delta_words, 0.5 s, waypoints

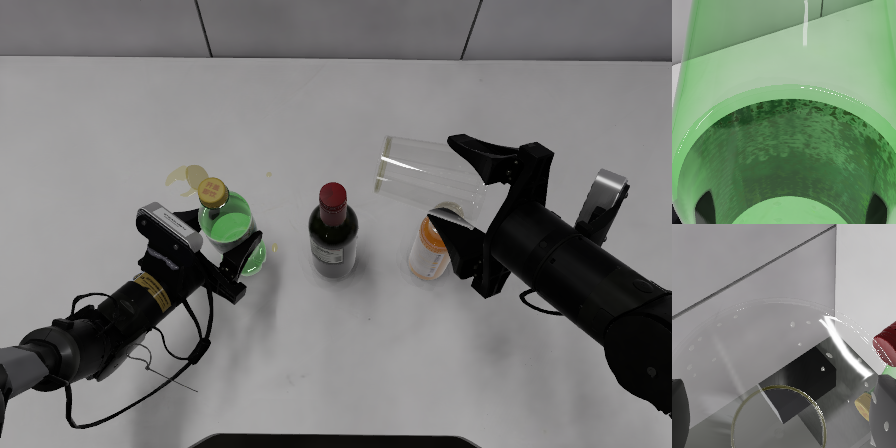R 107 519 235, -54 40 74, -14 82 -55, 71. L -128 736 274, 57 37 74, 79 0 -61, 58. Camera 858, 0 94 35, 100 0 0

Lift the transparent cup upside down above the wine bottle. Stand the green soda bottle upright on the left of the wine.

R right 0 close 4 L left 1 down 1 tipaway 0 open 40
